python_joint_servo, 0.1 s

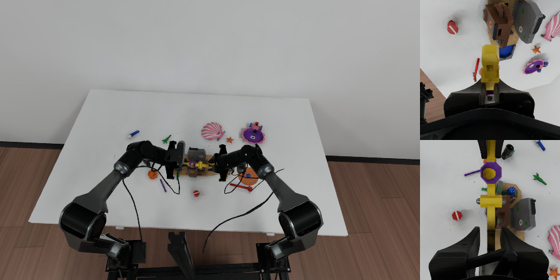R joints 25 88 -67 39 50 92, 301 -48 208, 22 58 -78, 96 0 26, 26. L joints -26 85 -69 -34 54 88, 295 64 236, 22 -57 -79, 96 -1 27, 10. Camera -156 -22 1053, 57 -2 -82, 1 -100 3
right.servo_j([0.436, 1.533, -1.162, 0.674, 0.873, 1.599])
right.gripper.move(0.026)
left.servo_j([-0.455, 1.485, -1.198, -0.597, 0.941, 1.532])
left.gripper.move(0.010)

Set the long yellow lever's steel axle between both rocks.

right.servo_j([0.440, 1.535, -1.162, 0.660, 0.866, 1.607])
right.gripper.move(0.025)
left.gripper.move(0.000)
